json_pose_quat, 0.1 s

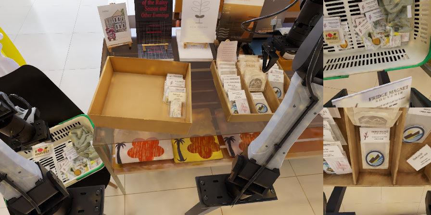R 303 -416 167, -12 0 -99, -1 -100 0, 97. L 218 363 -63, 9 -5 -99, 30 -95 8, 58. Camera -94 8 572, 56 -9 -82, -10 -99 4
{"right": {"position": [0.303, -0.416, 0.167], "rotation": [0.000, -0.998, 0.007, 0.060], "gripper": 0.097}, "left": {"position": [0.218, 0.363, -0.063], "rotation": [0.033, 0.987, 0.153, 0.041], "gripper": 0.058}}

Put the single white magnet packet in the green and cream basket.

{"right": {"gripper": 0.098}, "left": {"position": [0.219, 0.384, -0.101], "rotation": [0.030, 0.987, 0.146, 0.063], "gripper": 0.054}}
